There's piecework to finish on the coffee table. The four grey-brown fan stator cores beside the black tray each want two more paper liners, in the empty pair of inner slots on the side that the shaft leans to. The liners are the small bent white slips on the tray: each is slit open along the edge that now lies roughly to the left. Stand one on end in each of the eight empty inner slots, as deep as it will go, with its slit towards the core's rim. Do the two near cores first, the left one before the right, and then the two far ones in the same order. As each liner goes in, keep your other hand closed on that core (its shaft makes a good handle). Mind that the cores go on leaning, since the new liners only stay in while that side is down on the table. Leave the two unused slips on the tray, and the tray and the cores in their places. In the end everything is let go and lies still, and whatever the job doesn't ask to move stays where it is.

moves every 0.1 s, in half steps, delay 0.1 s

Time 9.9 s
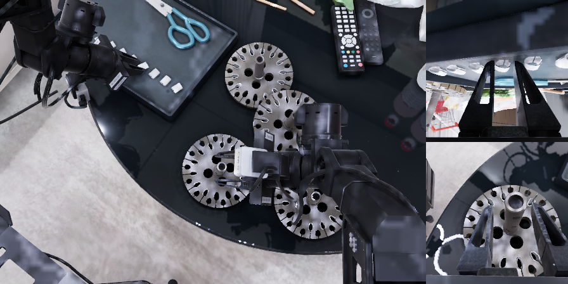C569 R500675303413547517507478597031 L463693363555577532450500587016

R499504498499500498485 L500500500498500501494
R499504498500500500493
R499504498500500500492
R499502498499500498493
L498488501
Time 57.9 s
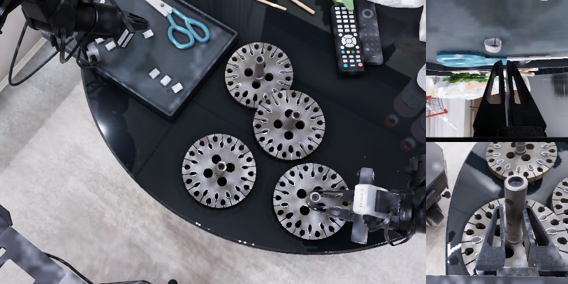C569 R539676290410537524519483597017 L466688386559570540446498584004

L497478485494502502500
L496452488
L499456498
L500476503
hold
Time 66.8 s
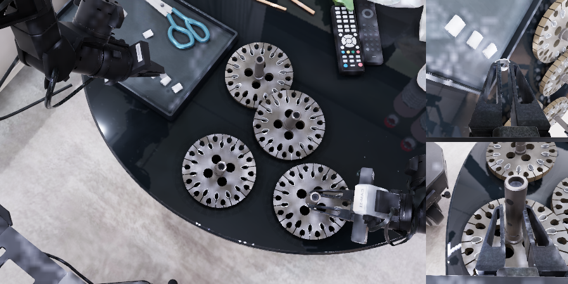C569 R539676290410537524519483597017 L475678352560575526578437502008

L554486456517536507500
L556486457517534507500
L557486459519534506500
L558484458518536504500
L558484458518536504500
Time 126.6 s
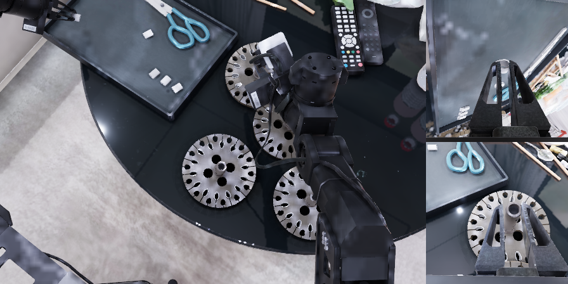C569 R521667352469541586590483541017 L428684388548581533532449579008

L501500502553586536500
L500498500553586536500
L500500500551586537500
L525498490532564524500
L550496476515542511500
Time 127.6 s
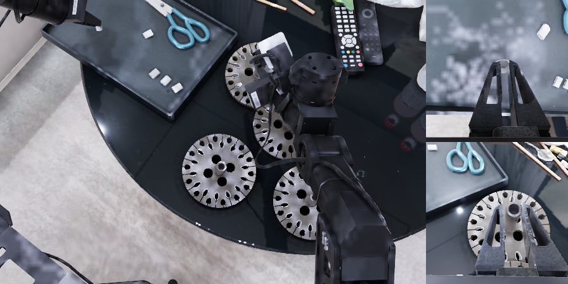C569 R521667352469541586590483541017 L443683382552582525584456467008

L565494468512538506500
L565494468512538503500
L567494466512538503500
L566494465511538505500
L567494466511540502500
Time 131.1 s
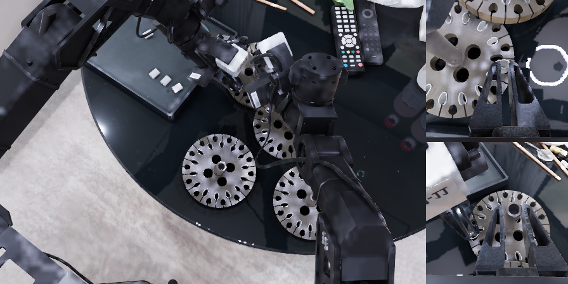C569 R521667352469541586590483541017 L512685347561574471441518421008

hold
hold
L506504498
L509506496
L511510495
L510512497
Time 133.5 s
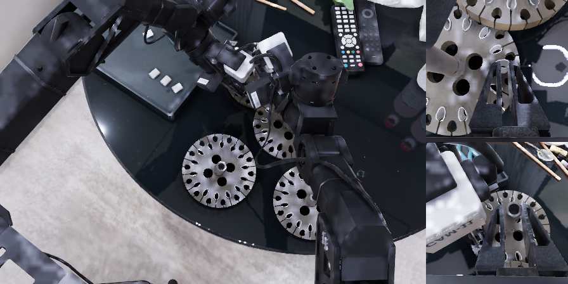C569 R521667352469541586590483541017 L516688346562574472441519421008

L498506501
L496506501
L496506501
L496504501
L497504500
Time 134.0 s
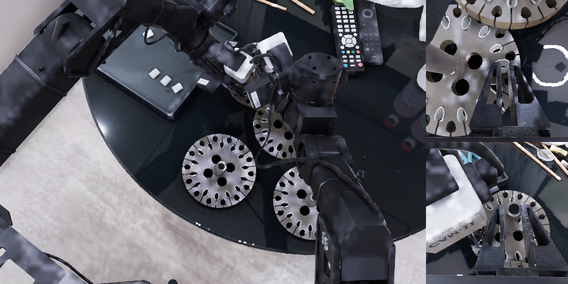C569 R521667352469541586590483541017 L516689346562574472441519421008

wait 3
L498502501500500500510
L498502501500500500510
L500500500500500500507
hold
hold
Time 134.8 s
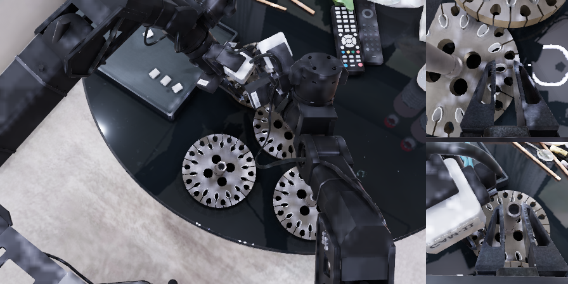C569 R521667352469541586590483541017 L516689346561574472441519421017

hold
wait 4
R500500500500500500520 L488482504
R500500500500500500520 L477464506
R503496500502500499513 L463454510497486502500
R507480507 L451460511494470505500
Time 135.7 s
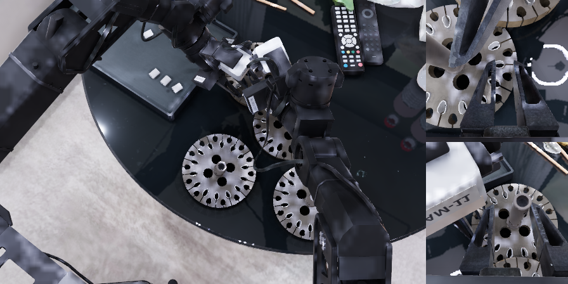C569 R520670351468544584589484542035 L513685347562574472442519421017

R512458499 L442476502490464507500
R513442488 L439486497490462507500
R518438467503496500500 L440492496490462507500
R523440454503492500500 L442494495490462507500
R533458444503490500500 L446492497491462504500
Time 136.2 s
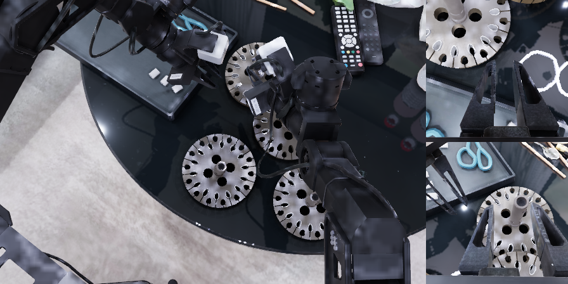C569 R520663347465543583588485545035 L501680348565575487470509405017

R534472441504486499500 L446494497490462503500
R534488441503486500525 L449496497491460501500
R531494443503486500525 L450496496491460501500
R530498446503486500514 L454496494490462500500
R528496450504486502500 L456496497492462499500
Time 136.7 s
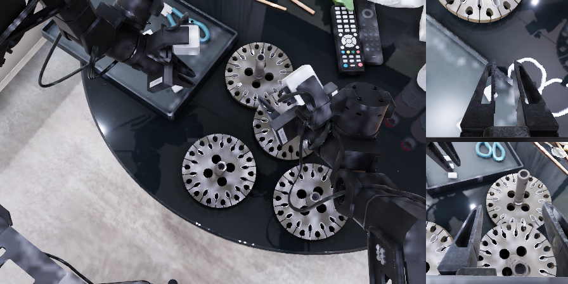C569 R526660332453540579582485556059 L489678348565576503505500400017

R530500456506486501500 L457498499490462497500
R534502461506486501500 L460498496489462495500
R537506469504486502500 L462498498491462494500
R538508475506486501500 L464500499491462494500
R537512486506486501500 L467502499491462494500
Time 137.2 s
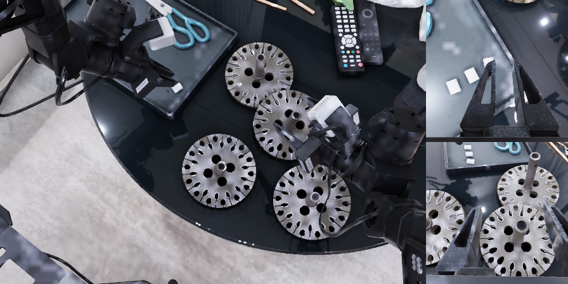C569 R532661323441536572573484567060 L480678348565574520539490408017

R534516493503486500500 L470506499491462491500
R531518502503486500500 L484514499495474494500
R529518506504486502500 L494524499496486498500
R527514507507484503500 L499520498467462485500
R525514507507484503500 L500508497440432472500
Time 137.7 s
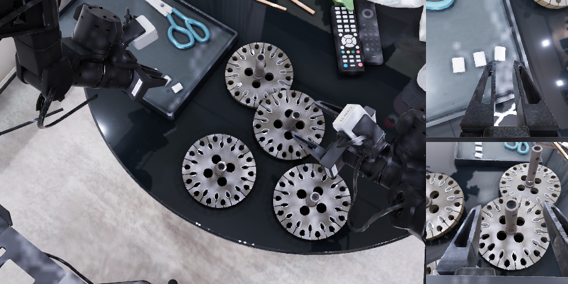C569 R538663321430532564562483576060 L476680349562572531562478425017

R522512506505486504500 L500502500434422466500
R519510506505484504500 L500500500434422466500
R515508504507480503500 L499502498432422468500
R514508505510478503500 L499502498432424468500
R512504506506488501500 L499500498432424468500
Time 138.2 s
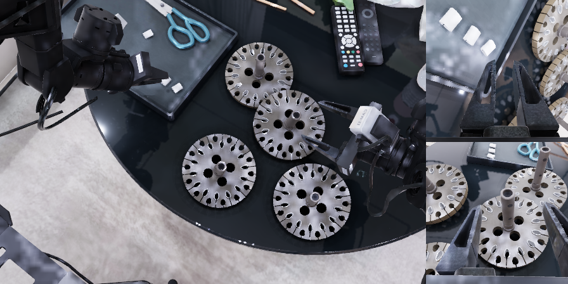C569 R541665321419526552549481585060 L476680350563571532573432509017

R509504506 L499502498432422468500
R504502502 L500502500432422468500
R504498502 L500500500434422466500
R504498502 L500500500434422466500
L499502498432422468500
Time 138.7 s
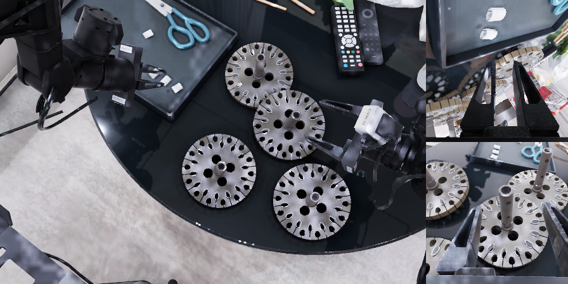C569 R541666322417525550546480587060 L476680350562572531513451586017

L499502498432424468500
L500502500432424468500
L503506500463456483500
L506512501492490496500
L504512499
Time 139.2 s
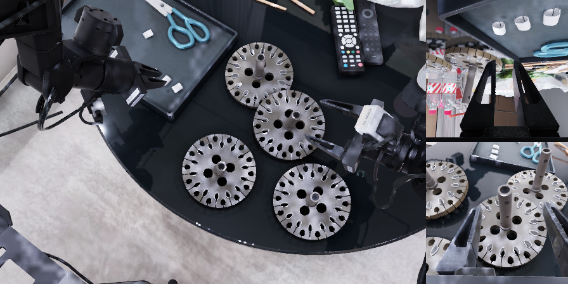C569 R542666322417525550546480586060 L476681349562572531455500590017

L503512500
L505510504
L507510503
L507510503
L506508501
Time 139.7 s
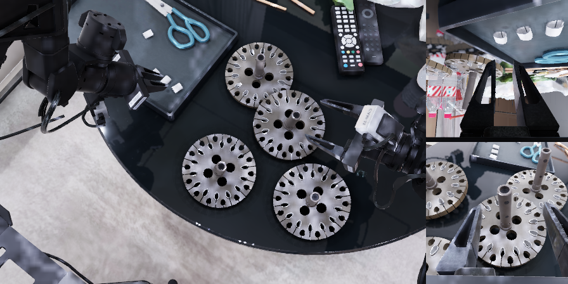C569 R542666322417525550546479586060 L476684349562572531455500590017

L504506502
L503504500
hold
hold
hold
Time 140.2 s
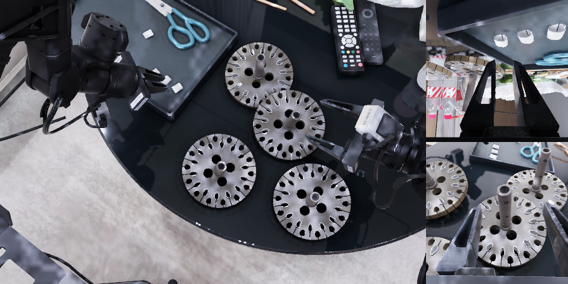C569 R542666322417525550546479586060 L477685349562572531456500590017

R490512503500500500476
R480524507500500500476
R473532507498500501487 L511516505
R467534506 L519532506
R470528507 L518536504
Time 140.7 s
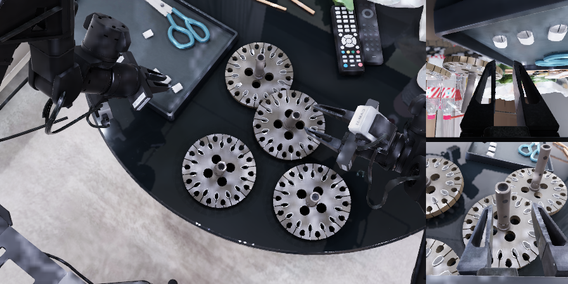C569 R541668324418525551547478585037 L477685350562572531455500589017

R476524508 L512530503
R479518508 L508518504
R479516508 L505512504
R482514506 L504510502
R484512505 L504506502
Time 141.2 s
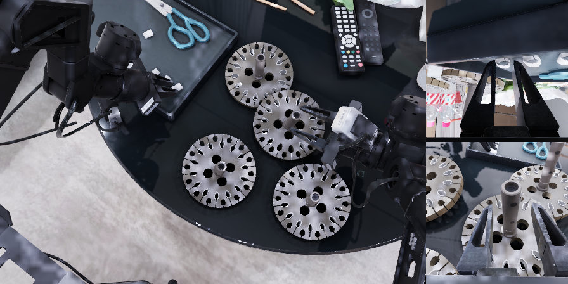C569 R535674326418525551547478586037 L480692351562572531455500590017

R488510504 L503504500
R490508503 L503504500
R491504501498498501472 L501502502500502500489
R493502500498500501472 L500502500500502500489
R494502499498500501484 L500500500500500500495
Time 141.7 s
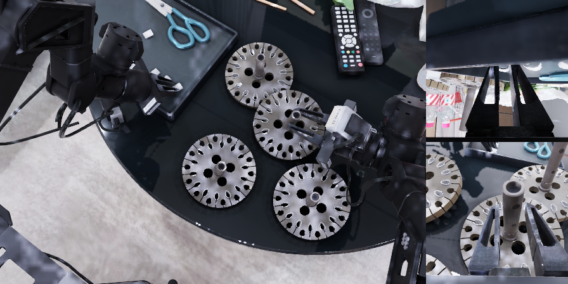C569 R534675327418525551547479586021 L481693351562572531455500590010

R494502499500498500493
R494500499500498500493
R494500499498500501492
R494502499 L498488501
R494500499 L500476500
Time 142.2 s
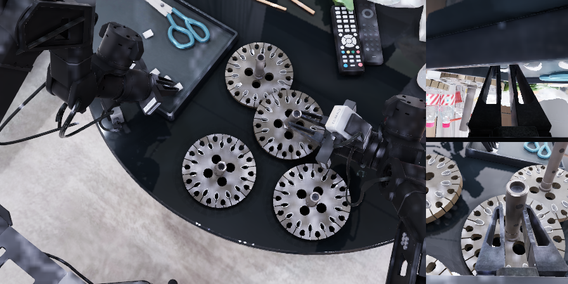C569 R534675327418525551547479586017 L481693351562572531456500590009

R496500501 L501468502
R496500501 L501468502
L500476500
L500482497
L499482498
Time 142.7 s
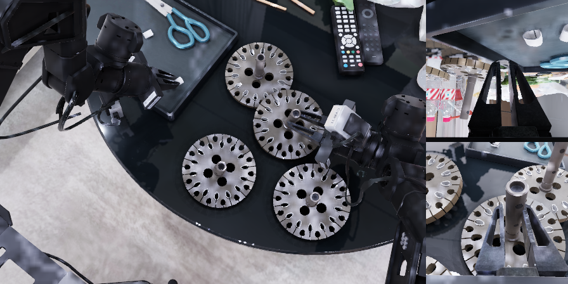C569 R534675327418525551547479586017 L482687352563572531456500590009

L499482498
L500482500
L500486500
L500492500
L498496501
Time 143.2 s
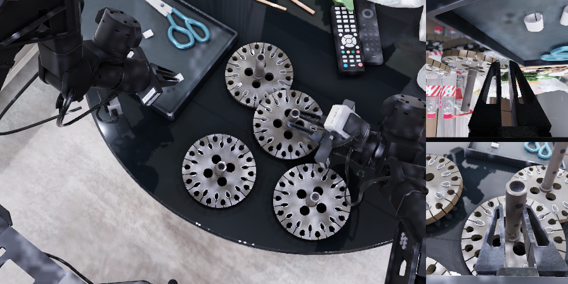C569 R534675327418525551547480586017 L482684351563572531456500590009

hold
hold
hold
hold
hold
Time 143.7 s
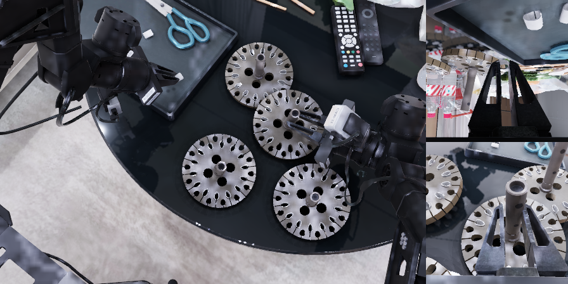C569 R534675327418525551547480586017 L482683351563572531456500590009

hold
L499500498531534515500
L499500498558568529500
L500500500566576534500
L501498502568576532500
L503498500568578532500
L503500500568578532500
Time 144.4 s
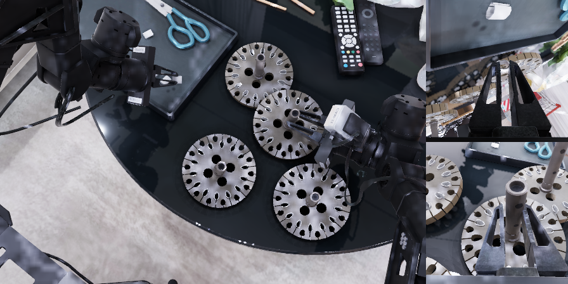C569 R534675327418525551547479586017 L482683351562572531521447582009

L501500502568578532500
L501500502568576532500
L519492486546554523500
L539484472528534515500
L554476461523532511500
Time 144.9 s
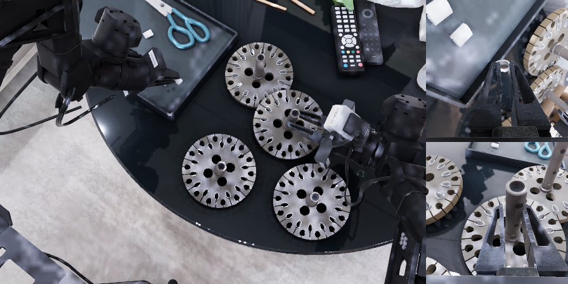C569 R534675327418525551547479586017 L483683350562572531571432517009

L555476460523532511500
L550478464523530511500
L554476466524530510500
L554474466524530510500
L555474463524532510500
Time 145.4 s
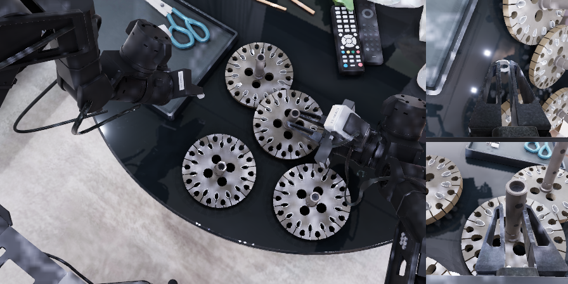C569 R534675327418525551547479586017 L494678341562573529579440483009

L555474463523532508500
L555476463523530508500
L556478465524530510500
L556478462524530510500
L556480465523530508500
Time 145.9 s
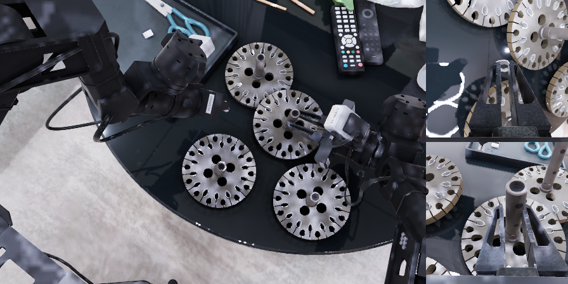C569 R534675327418525551547479586017 L505674332562574527576454454009

L555484463523532508500
L551492465523530508500
L551498465521530509500
L547506466521530509500
L544510468523530508500
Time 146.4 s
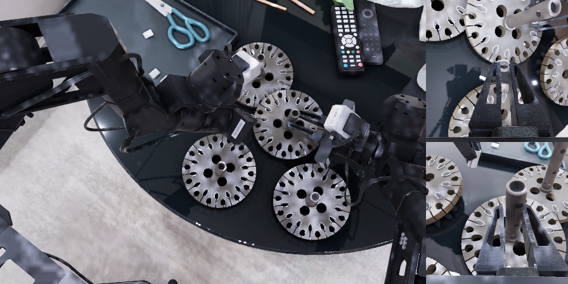C569 R534675327418525551547479586017 L518671323563574525560475424009

L539516472523530508500
L537520473521530509500
L534522475523530511500
L532522477524530510500
L529522479523530508500
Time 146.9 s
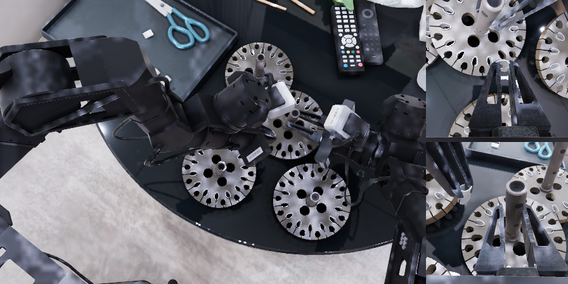C569 R534675327418525551547479586017 L526674317563574523538497407009

L526522481521530509500
L524522485521530509500
L523520488523530508500
L519522492518524504500
L514524495512516503500
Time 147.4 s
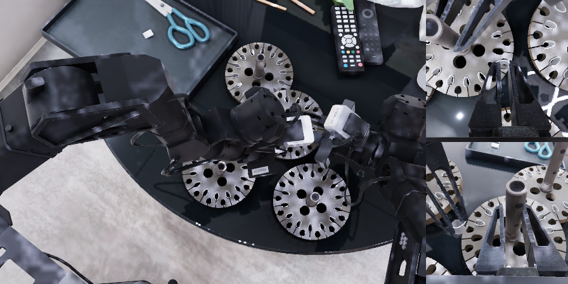C569 R534675327418525551547479586017 L531679314563575521511519402009

L508518497507508503500
L508512497
L509512499
L507512500
L507514503
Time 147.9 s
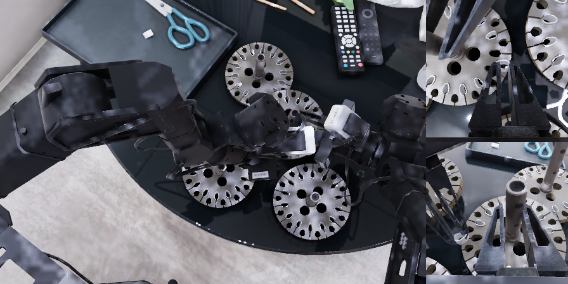C569 R534675327418525551547479586017 L532683314563575521505523403009

L508510504
L511508505
L508506504
L506504501
L503502500
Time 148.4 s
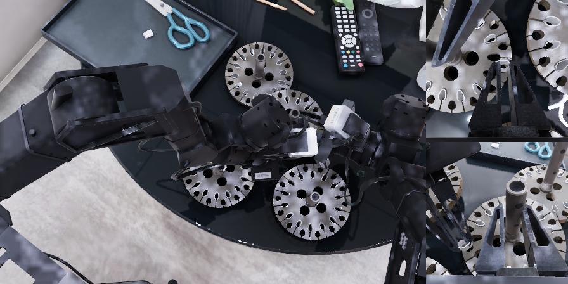C569 R534675327418525551547479586017 L534685314563575521505523403009

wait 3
L502502506
L503502510
L501500512
L504506509
L507510507
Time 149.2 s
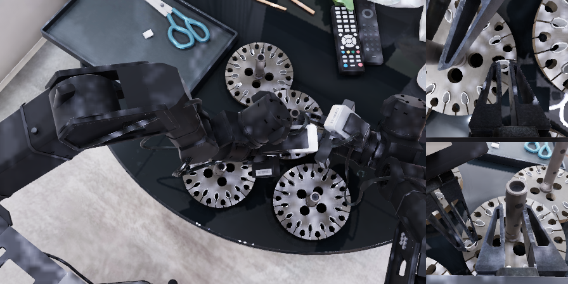C569 R534675327418525551547479586017 L534685315563575521505523403009

L509510509
L505506506
L502502503
hold
hold
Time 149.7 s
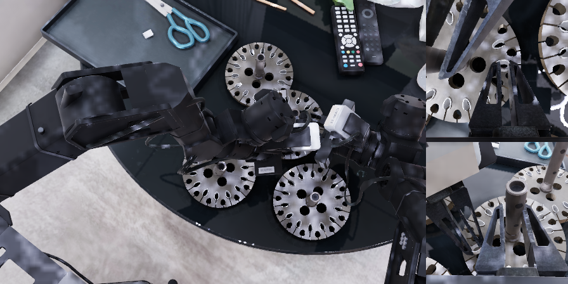C569 R534675327418525551547479586017 L535687317563575521505523403009

hold
L500502500
L503504500
L503506500
L501504502
L501504502
L501504502
L502506499
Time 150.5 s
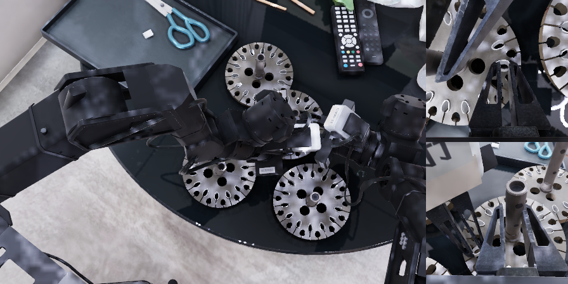C569 R534675327418525551547479586017 L536688317563574521505523403009

L502506499
L500506497
L502504496
L503504498
L503504500
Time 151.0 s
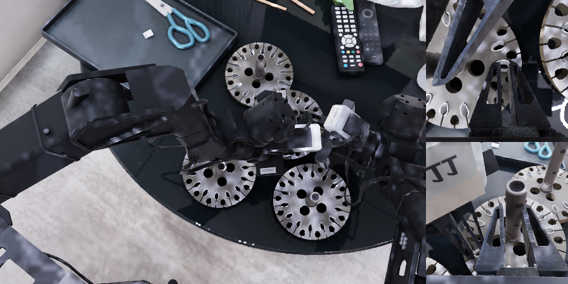C569 R534675327418525551547479586017 L536688317563574521505523403009

L500502503
L499502506
hold
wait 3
L500500500500500500510
L500500500500500500510
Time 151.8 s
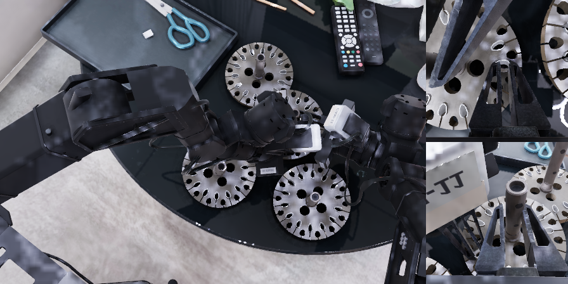C569 R534675327418525551547479586017 L536689317563575521505523403010

L500500500500500500507
hold
hold
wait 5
L488482497
L475466493
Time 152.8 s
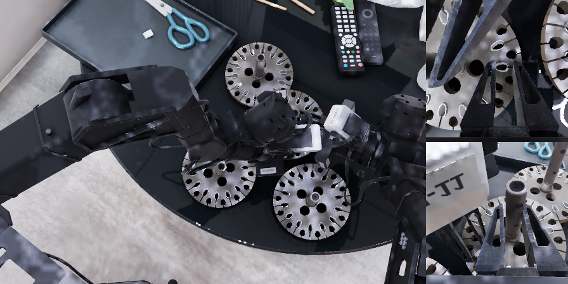C569 R534675327418525551547479586017 L536689317563575521505523403017

L466450497493490497500
L464448501484478495500
L461452508480472492500
L462454513477470492500
L458458518477468492500
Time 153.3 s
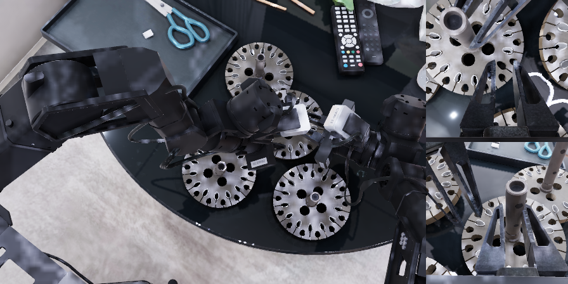C569 R534675327418525551547479586017 L530679317563574522518514403017

L458462523480468492500
L453472524478470494500
L449482525477470492500
L447490529477468492500
L445496530477468492500
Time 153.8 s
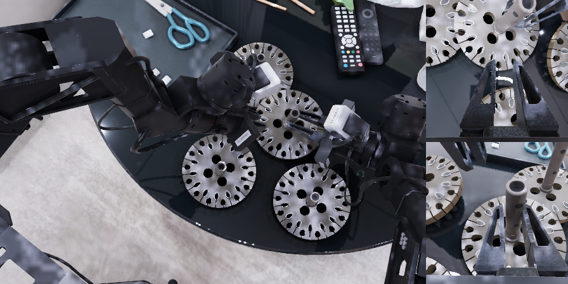C569 R534675327418525551547479586017 L519670324563574524547489412017

L445500530479468491500
L444502528479468491500
L444506525477470492500
L446508527477470492500
L445508530479468491500
